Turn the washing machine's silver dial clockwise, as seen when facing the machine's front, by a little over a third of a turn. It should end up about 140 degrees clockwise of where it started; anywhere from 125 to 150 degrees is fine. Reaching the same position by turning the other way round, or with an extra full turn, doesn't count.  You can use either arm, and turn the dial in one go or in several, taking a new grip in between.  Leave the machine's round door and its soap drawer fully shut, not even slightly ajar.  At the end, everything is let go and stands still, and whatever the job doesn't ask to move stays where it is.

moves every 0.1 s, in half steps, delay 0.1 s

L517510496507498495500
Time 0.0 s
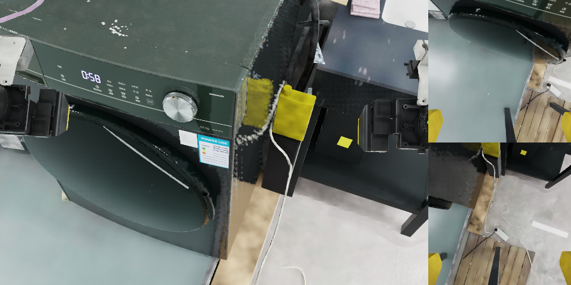C556 R568625338503588548600499496094 L432627346503589546600500493094

L531520492514496488500
L554530488523494479500
L570522488537490471500
L561506499536490473500
L563504509539488469500
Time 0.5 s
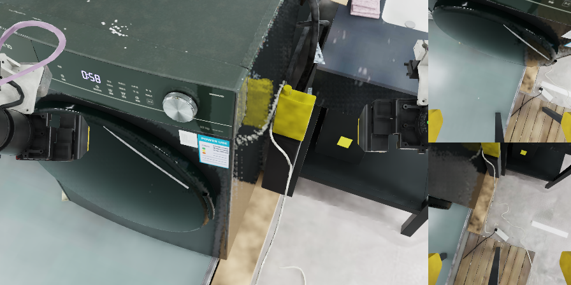C556 R568625338503588548600499496094 L441637341510584553599492494094

L566508518541486468500
L560512515533488470500
L558508515535486469500
L561502525541482468500
L551504522536484473500
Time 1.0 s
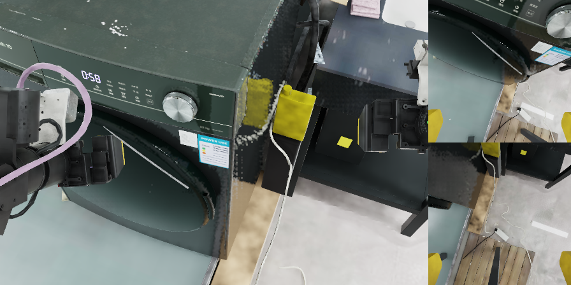C556 R568625338503588548600499496094 L455644341521571567597476494094

L553502526539482469500
L553496536543478466500
L546494531539480469500
L549492540539478467500
L549484552544476462500
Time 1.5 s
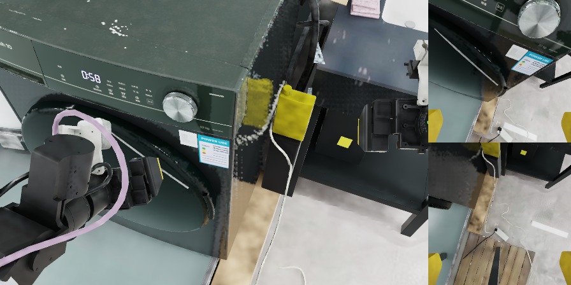C556 R568625338503588548600499496094 L466653342528558576593465493094

L538480544537480469500
L535478548537480467500
L538472556541480466500
L542482561541482466500
L538476560539484465500
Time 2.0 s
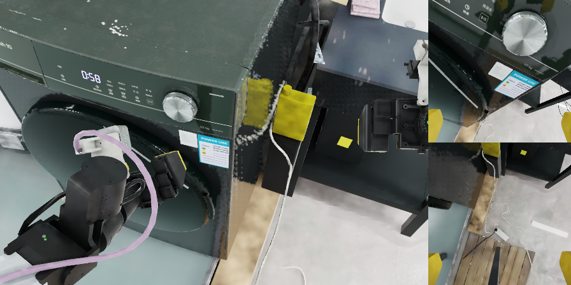C556 R568625338503588548600499496094 L476660349528540587588453493094

L523456550535486469500
L518442545537490469500
L517444539532492472500
L513464532526492477500
L510472528521494481500
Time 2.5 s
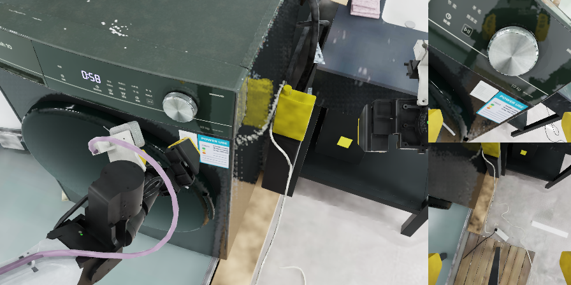C556 R568625338503588548600499496094 L481659357528525593582444491094

L506472525521494483500
L505472523518494485500
L504474517514496486500
L502476516514496488500
L501480518514496488500
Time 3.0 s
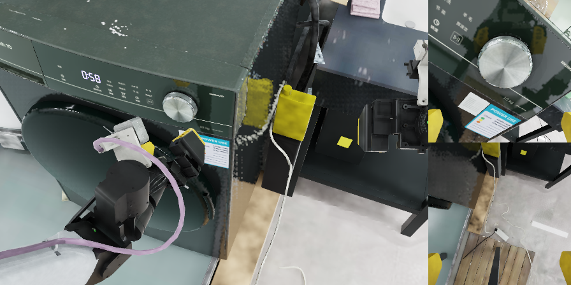C556 R568625338503588548600499496094 L483657360528517595579440488094

L500486516510496489500
L496486514509496491500
L494482511509494491500
L495484509507496493500
L495490507505496495500
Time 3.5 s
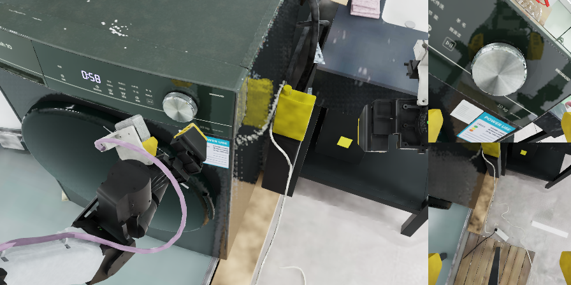C556 R568625338503588548600499496094 L484657362528513595577438486094

L495488505505496495500
L493490505505496495500
L493492505503496496500
L493494505
L493496505
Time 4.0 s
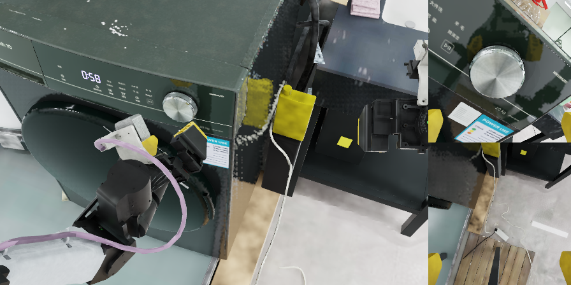C556 R568625338503588548600499496094 L484656362528511595577437485094

L493496505
L493494505
L493496505
L493496505
L493496505
L493496505
L493494505
L495496505
L495496503
L497494504
L497494504
L497494504
L498494502
L498494502
L498494502
L498494502
L500494502
L498494502
L500494516
L502496531
L505496547
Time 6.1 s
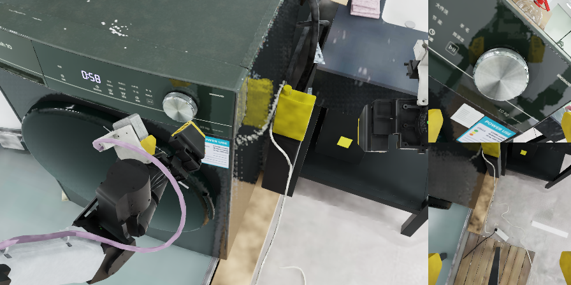C556 R568625338503588548600499496094 L482657364525513596577438488094

L515486553505502497500
L518478545507506495500
L519476537509506495500
L518480531507506495500
L518482529507506497500
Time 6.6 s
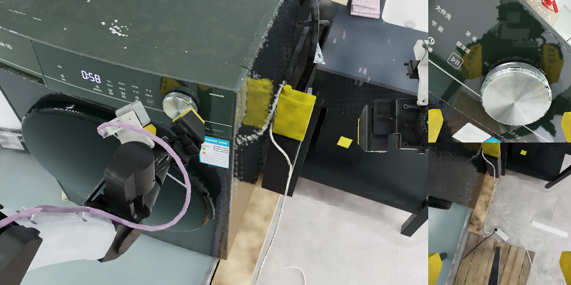C556 R568625338503588548600499496094 L482658372523513596577437490094

L517482525507506497500
L515480522507506497500
L515482522506506499500
L515482522504506499500
L515484520504506499495
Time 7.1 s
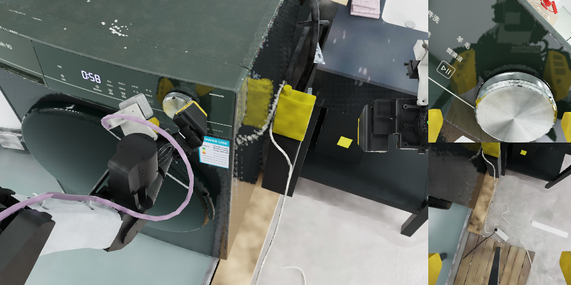C556 R568625338503588548600499496094 L483658376524512596577437489094

L515486518504506499495
L514490514504504499490
L513490510504504499490
L511486508504504499490
L509484507504504499490
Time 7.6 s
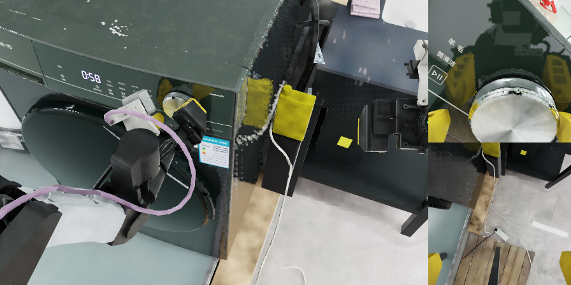C556 R568625338503588548600499496094 L484658377525512596576436488079

L509486507504504501490
L505488507504502501490
L503492507502500500490
L501494506502498502490
L499496506500498502490
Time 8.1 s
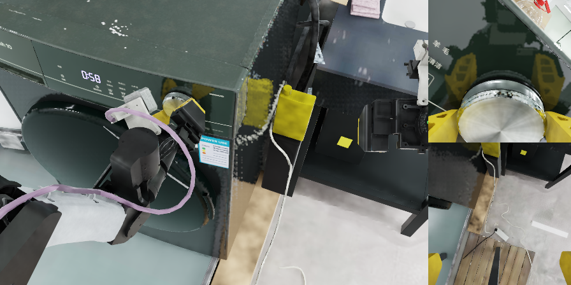C556 R568625338503588548600499496094 L485657377527510596575436485065

L499496506500498502495
L499496506500498502495
L499496506500498502495
L499496506500498502505
L499496506
L499496506
L499496506
L499496506
L499496506
L499496506
L499496506507500523500
L499496506512502544500
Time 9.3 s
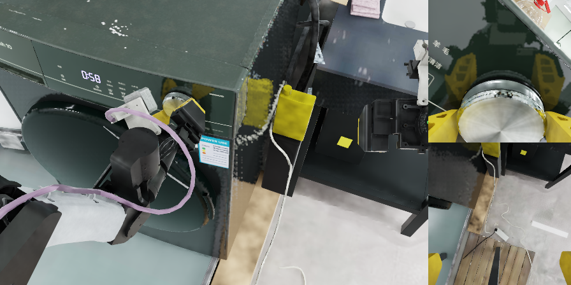C556 R568625338503588548600499496094 L485657377527510596576437485065

L499496506524506584500
L499496506532510616500
L499496506538512639500
L499496506540512651500
L499496506542512656500
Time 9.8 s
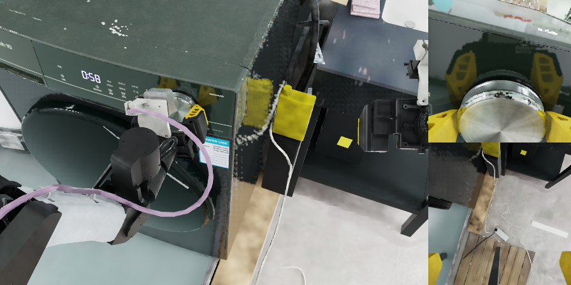C556 R568625338503588548600499496094 L486657377528510596596495473065

L499496506544514658500
L499496506543514660500
L497496508543514660500
L497496508543514660500
L497496508543514660500
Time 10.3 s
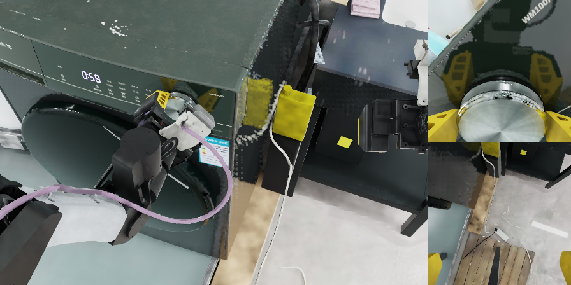C556 R568625338503588548600499496094 L485658377527511596555579475065

L497496508538512641500
L497496508533510622500
L497496508525508591500
L499496506518506567500
L497496508512502542500
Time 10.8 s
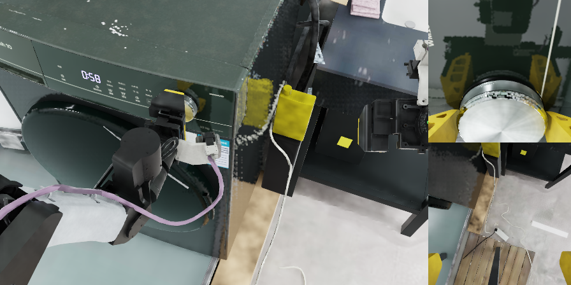C556 R568625338503588548600499496094 L485658378527512596490599491065

L497496508509502524500
L499496506504500513500
L499496506503500507500
L497496506
L497496506
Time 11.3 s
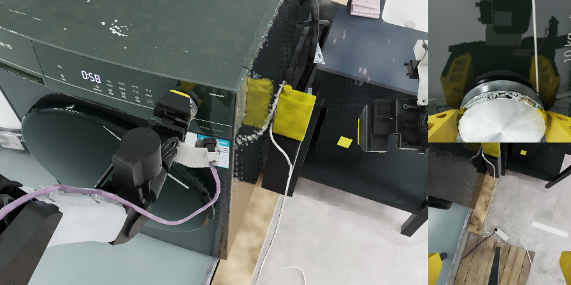C556 R568625338503588548600499496094 L485658378527512596480598494065

L499496506
L497496506
L499496506
L499496506
L497496508
L497494508502498502521
L499496506502498502521
L499494506502500500513
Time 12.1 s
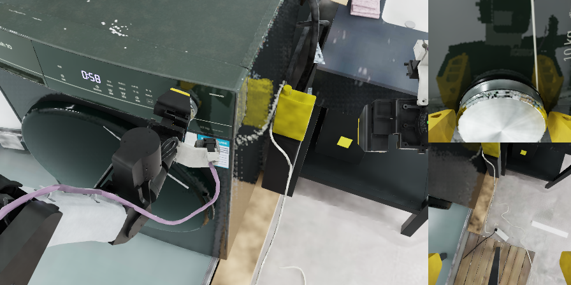C556 R568625338503588548600499496094 L484658378526512596480598494085

L501496504
L503496505
L503496505
L503494494502502500510
L500494484502502500510
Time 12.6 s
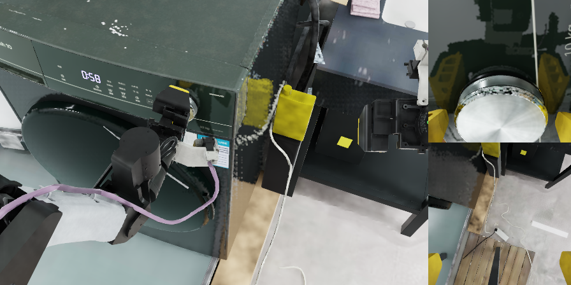C556 R568625338503588548600499496094 L484658378526512596480598494089

L495492463502502500505
L490488444
L493482454
L496480457
L496490459
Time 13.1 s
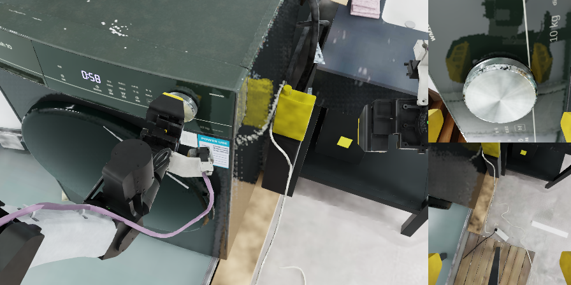C556 R568625338503588548600499496094 L481657372525511596480598494094

L495498453
L497496465
L498496471
L500498474
L500500472
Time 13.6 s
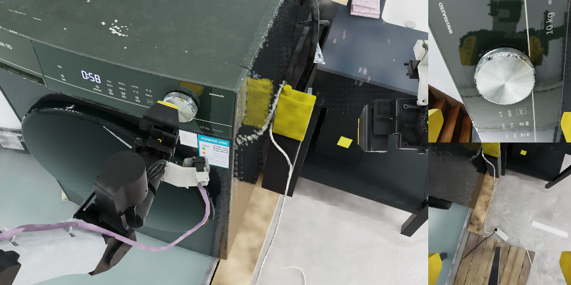C556 R568625338503588548600499496094 L479656366525511596479598495094

L500498472
L501498478
L501500478
L501500478
L501500478
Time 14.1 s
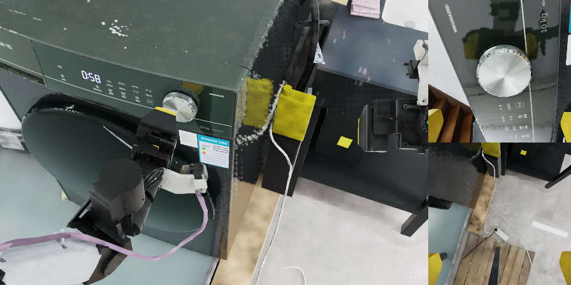C556 R568625338503588548600499496094 L479655363525510596479598495094

L502500484
L504500488
L505502491
L505502491
L505500491
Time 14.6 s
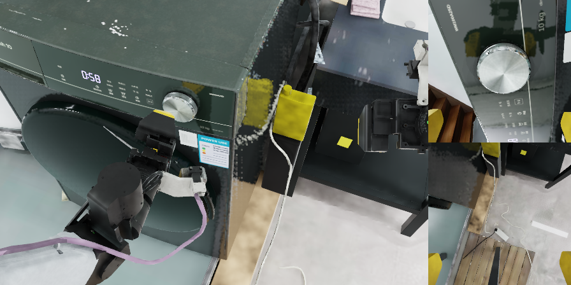C556 R568625338503588548600499496094 L479655362525511596479598495094

L505500491
L505500491
L505500491
L505500491
L505500493
L503500494
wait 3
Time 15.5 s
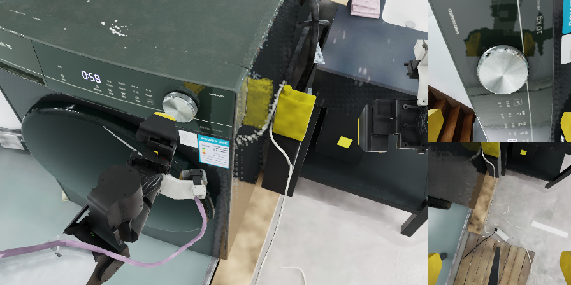C556 R568625338503588548600499496094 L479655361526511596479598495094

hold
hold
hold
hold
hold
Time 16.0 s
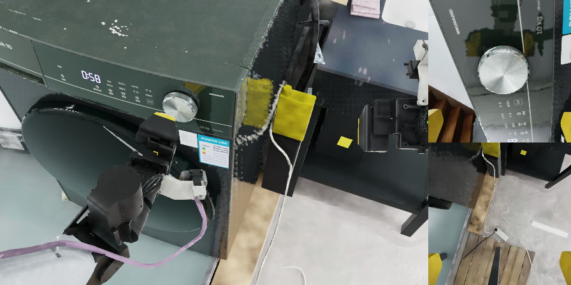C556 R568625338503588548600499496094 L479655361526511596479598495094

hold
hold
hold
hold
hold
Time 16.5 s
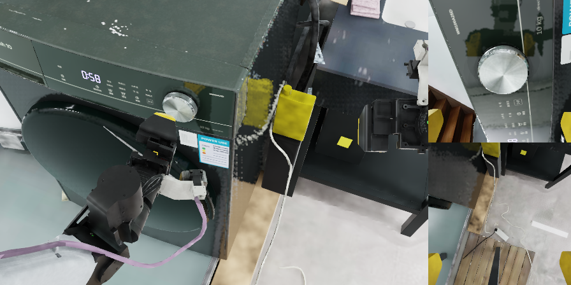C556 R568625338503588548600499496094 L479655361526511596479598495094

done
